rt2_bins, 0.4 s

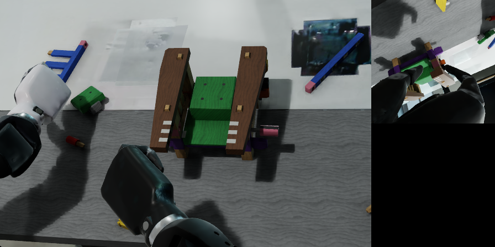R 314 51 130, 71 8 -70, 25 90 35, 33, tips 2 87 173, 5 142 186, -7 91 119, -28 92 121, -46 95 119. L 518 315 62, 36 62 -69, 87 -49 1, 35, tips 14 100 165, 16 159 170, 22 103 108, 41 105 108, 58 110 105. Camera -27 -184 720, 58 25 -77, 16 -97 -19

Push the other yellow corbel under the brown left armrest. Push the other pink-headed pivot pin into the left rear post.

0 124 153 87 94 134 126 150 128 128 128 128 128 128 128 128 128 128 128 128 128 128 128 127 141 108 127 129 143 168 128 128 128 128 128 128 128 128 128 128 128 128 128 128 128
